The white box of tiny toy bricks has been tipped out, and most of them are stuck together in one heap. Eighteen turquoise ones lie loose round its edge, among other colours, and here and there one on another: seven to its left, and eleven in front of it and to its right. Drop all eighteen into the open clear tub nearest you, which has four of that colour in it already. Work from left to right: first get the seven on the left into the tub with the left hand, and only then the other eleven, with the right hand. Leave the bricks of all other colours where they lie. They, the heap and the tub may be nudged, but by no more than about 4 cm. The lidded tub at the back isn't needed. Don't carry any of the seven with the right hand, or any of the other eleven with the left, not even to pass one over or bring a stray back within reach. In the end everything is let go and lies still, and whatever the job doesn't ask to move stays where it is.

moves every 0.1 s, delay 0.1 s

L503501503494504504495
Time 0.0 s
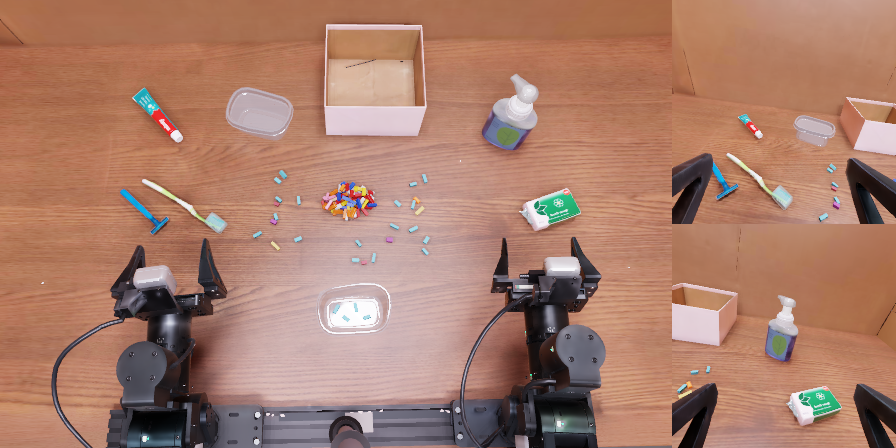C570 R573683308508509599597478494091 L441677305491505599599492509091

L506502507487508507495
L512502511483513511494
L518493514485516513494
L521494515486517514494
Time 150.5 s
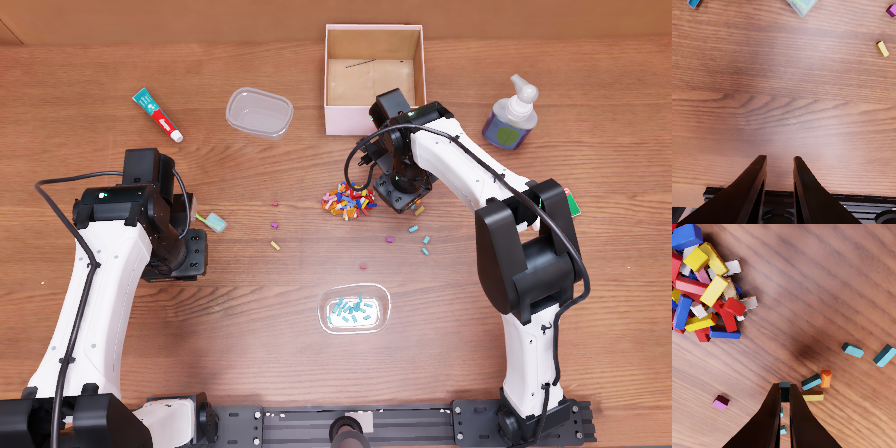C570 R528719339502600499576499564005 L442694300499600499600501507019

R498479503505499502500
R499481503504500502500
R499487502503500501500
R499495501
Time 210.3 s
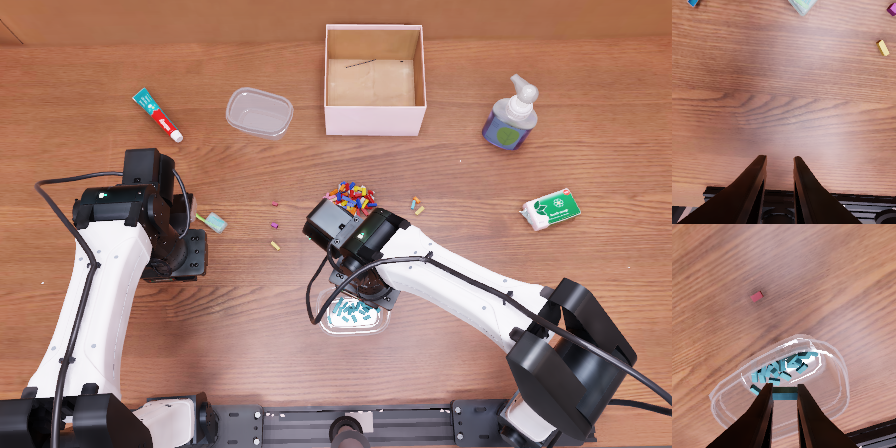C570 R510708296502600500590498457015 L442694300499600498600501507019

R501514487498495498500
R502514487498495498500
R501514486498495498500
R502513487498495498500
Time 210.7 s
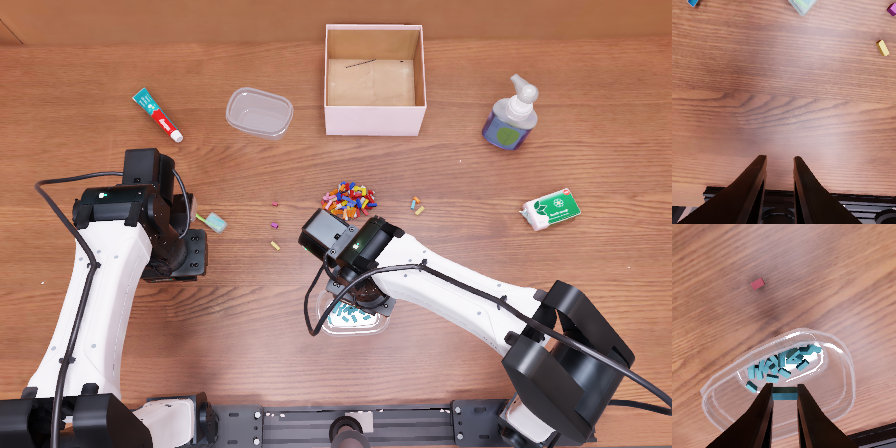C570 R508710294502600500592499461015 L442694300499600498600501507019

R503511489498496498514
R504509492498498498509
R504509493498498498500
R504509493498498498500
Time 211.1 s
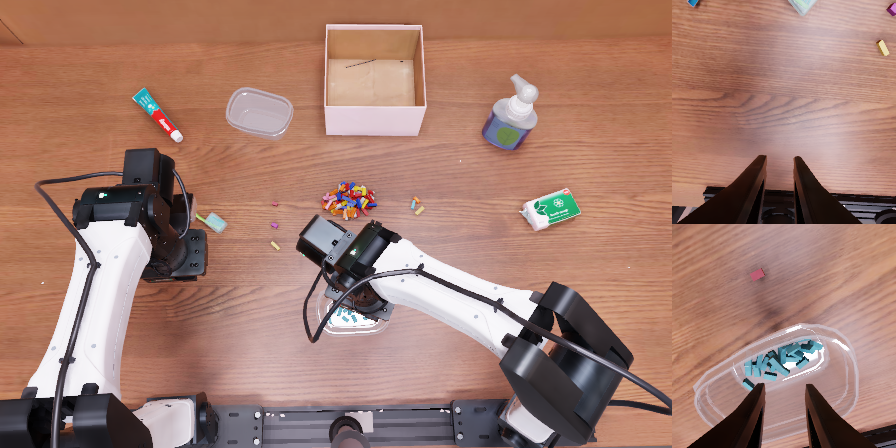C570 R508711292502600500593498463025 L442694300499600498600501507019

R503507494
R502505496
R501503498
R501503499
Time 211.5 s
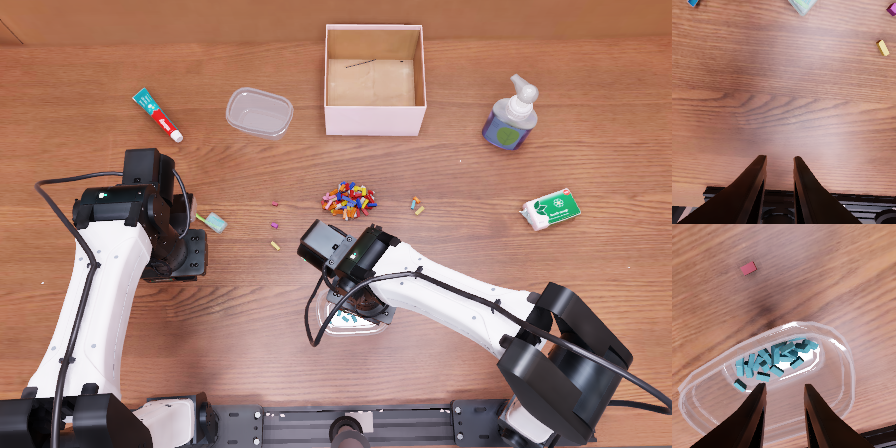C570 R509713291503600499593497464024 L442694300499600498600501507019

R500502499
R500502499
R500502499
hold
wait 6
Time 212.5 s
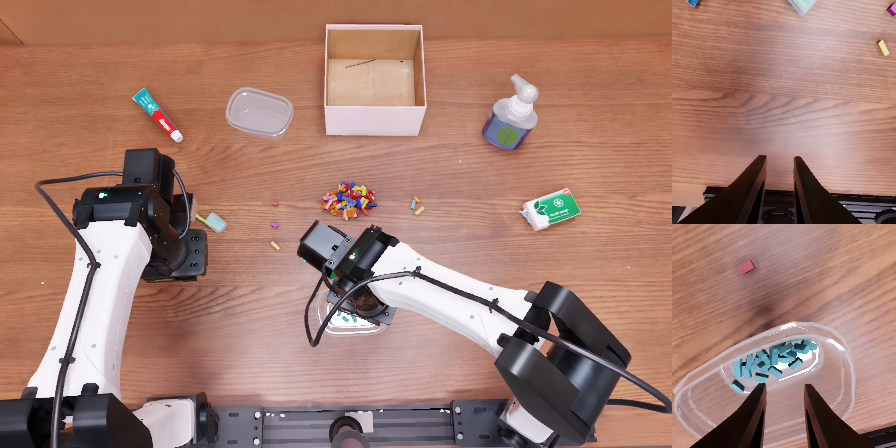C570 R509713291504600499593496464024 L442694300499600498600501507019

hold
R500495501500492500500
R501490502500484500500
R502484508500477501500
R503478514501474502500
R502475523502472503500
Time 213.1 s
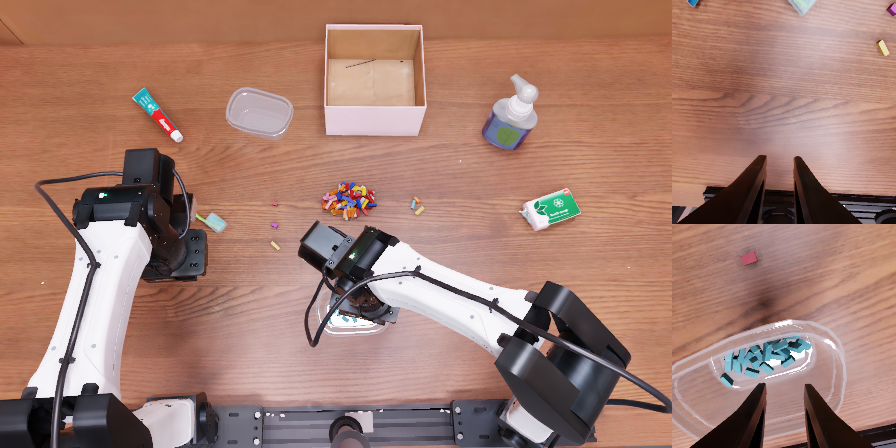C570 R510712290505600497598494479024 L442694300499600498600501507019

R505474529502471503500
R506477532502471504500
R508482533502470503500
R510488532501469502500
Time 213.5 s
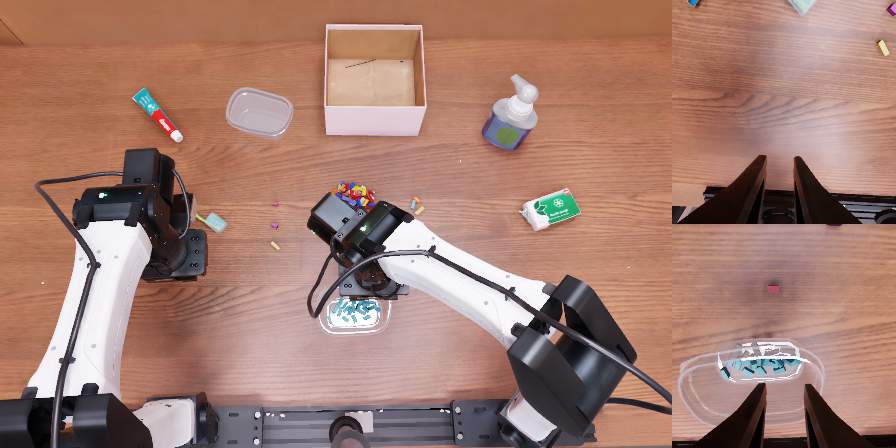C570 R513707297504600498600496505024 L442694300499600498600501507019

R510491532501469501500
R510493532501469501500
R510493533501469501500
R511494533501469501500
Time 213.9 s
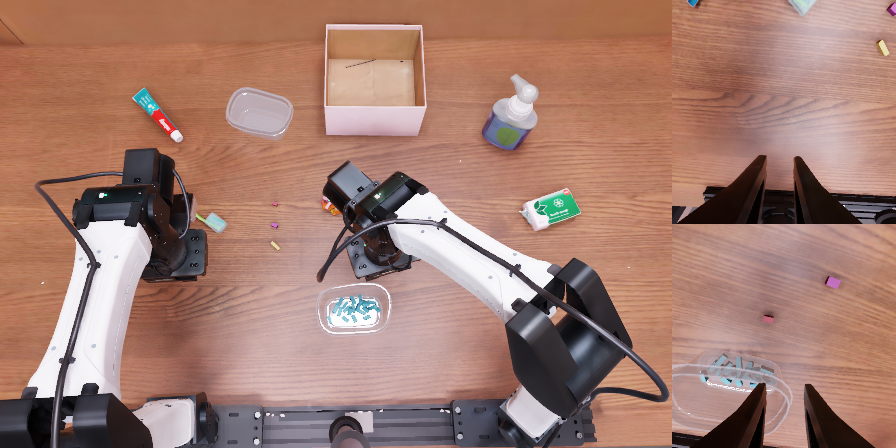C570 R516706306503600498594498533024 L442694300499600498600501507019

R512495533501469501500
R512497532501469501500
R512498532501469501500
R512499531501469501500
